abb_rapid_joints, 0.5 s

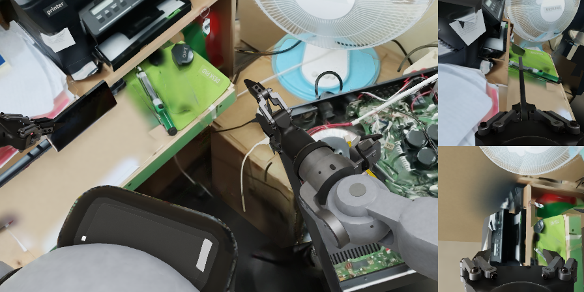R joints -161 -39 99 120 161 23 -5, 495 40 230, 64 70 -32, -11 -33 -94, 89. L joints 49 8 35 -97 -89 -16 25, 410 411 88, 68 -48 -55, -43 -87 24, 9. Camera -9 -58 1042, 44 14 -89, 30 -95 0
T_ROB_R: MoveAbsJ [-160.7,-38.9,98.6,119.6,160.6,23.2,-5.5], vmax, fine, tool0;
T_ROB_R: g_MoveTo 88.5;
T_ROB_L: MoveAbsJ [48.5,7.9,35.1,-97.4,-88.5,-16.4,25.0], vmax, fine, tool0;
T_ROB_L: g_MoveTo 8.7;

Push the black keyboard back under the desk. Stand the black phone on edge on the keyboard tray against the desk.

T_ROB_R: g_MoveTo 88.8;
T_ROB_L: MoveAbsJ [48.6,6.4,34.9,-95.1,-87.8,-16.2,25.5], vmax, fine, tool0;
T_ROB_L: g_MoveTo 0.0;
